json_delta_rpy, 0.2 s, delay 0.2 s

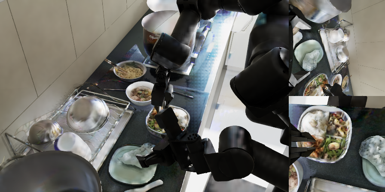R 354 -1 69, 0 0 -100, 97 23 0, 15. L 263 320 214, 79 -24 -56, -28 -96 0, 107. Camera 9 846 913, 34 -68 -64, -90 -45 -1

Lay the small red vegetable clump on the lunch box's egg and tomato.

{"right": {"position": {"x": 0.6, "y": -0.7, "z": 0.9}, "rotation": {"roll": -0.1, "pitch": -0.1, "yaw": 0.0}, "grip": 0.22}}
